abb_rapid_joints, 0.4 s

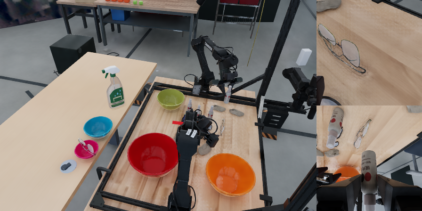R joints 40 47 39 -39 10 11, -138 -245 190, -29 64 -71, -91 -42 0, 28. L joints 5 108 52 23 44 26, -85 4 112, -65 -64 -41, -70 71 -1, 79. Camera -33 887 981, 21 -74 -64, -96 -27 0
T_ROB_R: MoveAbsJ [39.6,47.1,39.4,-38.9,10.4,10.6], vmax, fine, tool0;
T_ROB_R: g_MoveTo 27.8;
T_ROB_L: MoveAbsJ [4.8,108.1,51.7,22.7,44.0,26.2], vmax, fine, tool0;
T_ROB_L: g_MoveTo 79.4;

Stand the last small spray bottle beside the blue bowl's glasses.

T_ROB_R: MoveAbsJ [43.9,45.0,38.1,-39.8,10.6,10.9], vmax, fine, tool0;
T_ROB_R: g_MoveTo 22.0;
T_ROB_L: g_MoveTo 79.6;
